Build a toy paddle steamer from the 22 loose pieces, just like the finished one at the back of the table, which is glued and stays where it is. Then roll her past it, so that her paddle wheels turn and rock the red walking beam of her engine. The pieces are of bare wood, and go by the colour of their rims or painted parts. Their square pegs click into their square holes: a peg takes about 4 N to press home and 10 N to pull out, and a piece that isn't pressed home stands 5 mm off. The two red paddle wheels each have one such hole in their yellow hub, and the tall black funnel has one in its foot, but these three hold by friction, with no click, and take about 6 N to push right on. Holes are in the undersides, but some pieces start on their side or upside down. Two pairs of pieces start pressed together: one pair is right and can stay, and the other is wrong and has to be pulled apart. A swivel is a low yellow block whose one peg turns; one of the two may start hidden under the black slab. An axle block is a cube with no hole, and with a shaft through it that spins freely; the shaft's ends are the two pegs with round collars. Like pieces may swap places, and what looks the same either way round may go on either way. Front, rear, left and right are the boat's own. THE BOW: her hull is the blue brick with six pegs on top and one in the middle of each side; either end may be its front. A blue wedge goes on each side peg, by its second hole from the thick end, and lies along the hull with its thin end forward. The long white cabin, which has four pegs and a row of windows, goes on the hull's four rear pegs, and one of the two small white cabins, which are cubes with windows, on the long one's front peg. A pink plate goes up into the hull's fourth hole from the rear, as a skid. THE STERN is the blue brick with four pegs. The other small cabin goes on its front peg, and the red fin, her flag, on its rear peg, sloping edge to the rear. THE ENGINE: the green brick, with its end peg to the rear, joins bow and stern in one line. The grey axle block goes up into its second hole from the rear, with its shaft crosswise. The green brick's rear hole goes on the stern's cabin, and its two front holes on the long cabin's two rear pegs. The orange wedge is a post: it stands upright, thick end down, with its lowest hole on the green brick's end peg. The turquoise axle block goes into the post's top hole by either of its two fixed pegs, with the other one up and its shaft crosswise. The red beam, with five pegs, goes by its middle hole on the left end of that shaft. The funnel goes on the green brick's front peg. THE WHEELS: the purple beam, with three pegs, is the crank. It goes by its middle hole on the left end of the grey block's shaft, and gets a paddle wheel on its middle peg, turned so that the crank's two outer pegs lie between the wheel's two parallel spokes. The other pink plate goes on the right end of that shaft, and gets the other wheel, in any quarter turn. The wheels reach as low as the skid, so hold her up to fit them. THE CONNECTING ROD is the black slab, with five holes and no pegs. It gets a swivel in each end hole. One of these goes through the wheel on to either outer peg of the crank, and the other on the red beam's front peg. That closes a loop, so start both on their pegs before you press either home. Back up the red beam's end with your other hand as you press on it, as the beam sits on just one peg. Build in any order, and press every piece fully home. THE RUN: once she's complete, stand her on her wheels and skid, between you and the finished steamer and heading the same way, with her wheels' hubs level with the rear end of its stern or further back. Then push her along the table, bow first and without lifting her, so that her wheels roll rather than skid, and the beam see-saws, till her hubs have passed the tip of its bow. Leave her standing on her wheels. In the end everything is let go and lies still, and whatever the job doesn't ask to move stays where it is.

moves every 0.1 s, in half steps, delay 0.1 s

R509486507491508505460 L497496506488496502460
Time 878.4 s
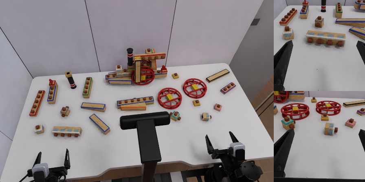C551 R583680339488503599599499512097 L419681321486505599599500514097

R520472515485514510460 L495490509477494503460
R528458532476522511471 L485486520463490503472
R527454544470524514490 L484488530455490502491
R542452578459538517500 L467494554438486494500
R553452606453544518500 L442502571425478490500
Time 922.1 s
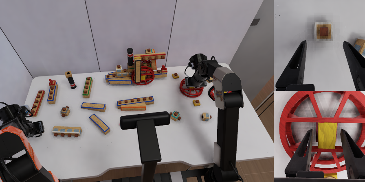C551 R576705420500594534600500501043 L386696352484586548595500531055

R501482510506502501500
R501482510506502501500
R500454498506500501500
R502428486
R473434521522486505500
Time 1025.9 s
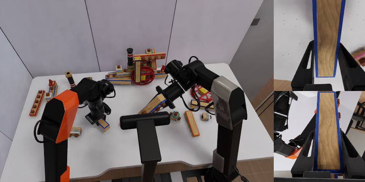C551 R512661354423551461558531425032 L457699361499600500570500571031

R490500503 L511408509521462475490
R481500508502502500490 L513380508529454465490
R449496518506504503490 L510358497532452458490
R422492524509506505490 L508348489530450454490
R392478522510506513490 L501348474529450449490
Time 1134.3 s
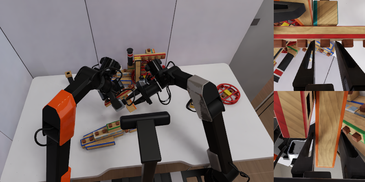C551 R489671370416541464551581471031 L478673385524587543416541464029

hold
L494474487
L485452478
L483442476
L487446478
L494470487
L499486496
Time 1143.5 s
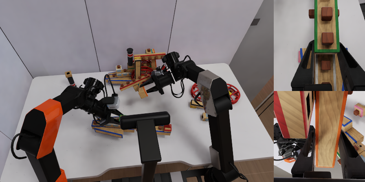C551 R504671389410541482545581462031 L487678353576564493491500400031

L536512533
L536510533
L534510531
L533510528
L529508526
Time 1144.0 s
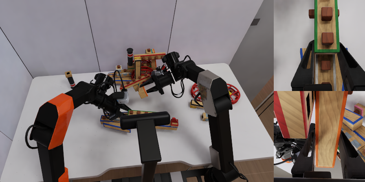C551 R504671389410541482545581462031 L495680360576564493491500400031

L529506526
L518510518
L507514509
L501508504
hold
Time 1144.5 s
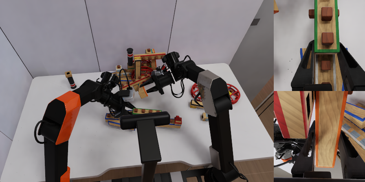C551 R504671389410541482545581462031 L499682363576565493490500400031

L499496504
L499496504
L499496504
L500496502
hold
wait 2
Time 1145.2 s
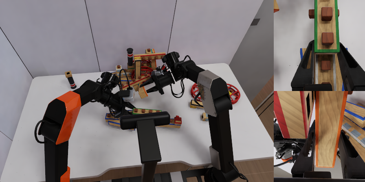C551 R504671389410541482545581462031 L499682363576565493491500400031

hold
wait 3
L502504502
L502508502
L500510500
L500512498
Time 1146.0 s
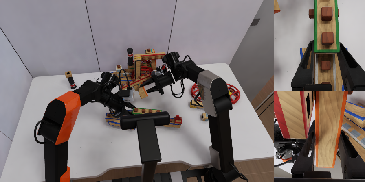C551 R504671389410541482545581462031 L499682363576565494491501400031

L500510500
L500508500
L500506500
L500504500
hold
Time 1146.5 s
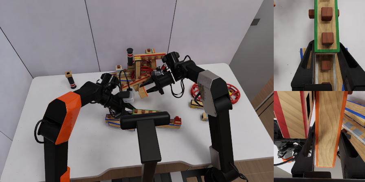C551 R504671389410541482545581462031 L499684363576565494491501400031

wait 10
L500504500
L502506500
L500516500498500502490
L498524500
L498524500
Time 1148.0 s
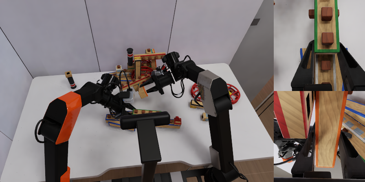C551 R504671389410541482545581462031 L500685363576565494491501400031

L498518498
L498514498
L498512498
L498512498
L498512498
L498510500
L498508500
L498508500
L498508500
L498506500
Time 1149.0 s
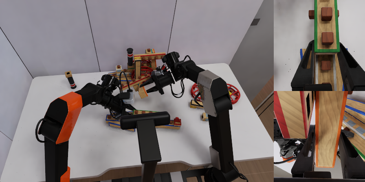C551 R504671389410541482545581462031 L500686363576564493491501400031

L498506498
L498506498
L498506498
L498504500
L498504500
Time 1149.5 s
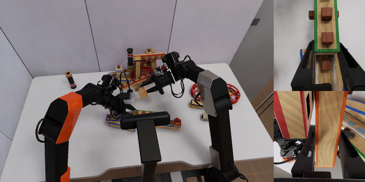C551 R504671389410541482545581462031 L500686363577564493490501400031

L498504500
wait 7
L496504501496498497490
L492504503495498495490
L494504503
L496506501
L496506501
L496506501
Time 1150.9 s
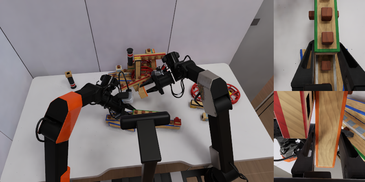C551 R504671389410541482545581462031 L500686364578562492490500400031

L496506501
L498506502
L496506501
L496506501
L498506502
L496506501
L496506501
L496506501
L498506502
R509488495515496506490 L502500500500500500490
R517476490533490512490 L506492499502502498490
R531458482554486521490 L506492501
R540444475567484525490 L506494501
R547440462575484526490 L506492501
R548440456579484524490 L506492501
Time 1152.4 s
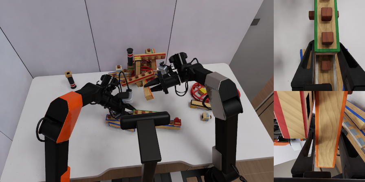C551 R510665385407534487533594504031 L500686364578562492490500401031

R547446446580484523490 L504492501
R546450443580486523490 L504492501
R546458437580488521490 L504492501
R545462433582488519490 L504490501
R544470429581488517490 L500462500499498496490
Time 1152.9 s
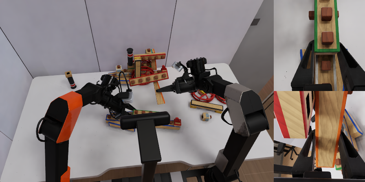C551 R521655373403522493511571570031 L500686364578562492490500401031

R542476429581490517490 L494434497497496496490
R524484437565492513490 L477412477486488486490
R509490445553494509490 L466392463483482474490
R492496469529498506490 L461400457485482476490
R482500486508500503490 L467412459491486479490
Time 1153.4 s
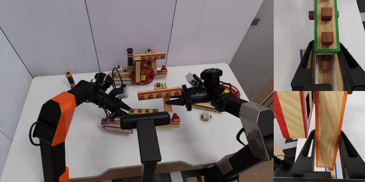C551 R527652360401514496499522598031 L495677359581557489499482402031

R487502494 L483436476500494484490
R494504497 L493456489508500489490
L501466496509502491490
L503470496507502493490
L503470496507502493490
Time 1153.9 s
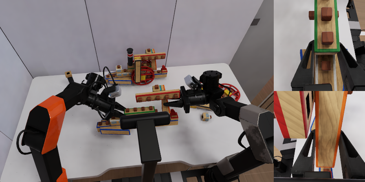C551 R525652359401513496499520598031 L491671355584553490503476403031

L503470496507502493490
L502476498507500495490
L502486500504500497490
L500492500
hold
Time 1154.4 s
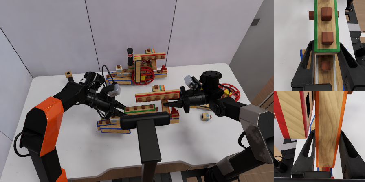C551 R525652359401513496499520598031 L492668355586550491502479402031

hold
hold
hold
R490502501
R478506501
R484506500
